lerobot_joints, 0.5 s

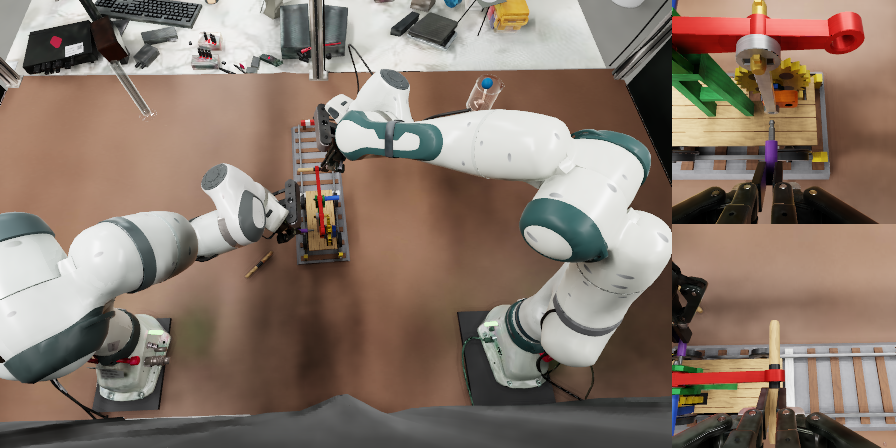R joints 58 18 -13 -113 37 142 -75, 435 -10 205, -2 42 -91, 100 5 0, 9. L joints 51 -22 -111 -141 -81 151 94, 283 79 109, 3 -42 -91, -100 -6 0, 10. Camera -154 -9 1117, 41 -2 -91, -3 -100 2
{"right_j1.pos": 57.9, "right_j2.pos": 17.7, "right_j3.pos": -13.5, "right_j4.pos": -112.6, "right_j5.pos": 37.0, "right_j6.pos": 141.6, "right_j7.pos": -75.2, "right_grip.pos": 11, "left_j1.pos": 50.9, "left_j2.pos": -21.7, "left_j3.pos": -111.3, "left_j4.pos": -141.3, "left_j5.pos": -80.6, "left_j6.pos": 151.5, "left_j7.pos": 94.5, "left_grip.pos": 11}

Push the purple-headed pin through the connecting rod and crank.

{"right_j1.pos": 57.9, "right_j2.pos": 17.7, "right_j3.pos": -13.5, "right_j4.pos": -112.6, "right_j5.pos": 37.0, "right_j6.pos": 141.6, "right_j7.pos": -75.2, "right_grip.pos": 0, "left_j1.pos": 52.6, "left_j2.pos": -24.2, "left_j3.pos": -113.3, "left_j4.pos": -139.3, "left_j5.pos": -81.6, "left_j6.pos": 150.2, "left_j7.pos": 93.5, "left_grip.pos": 0}
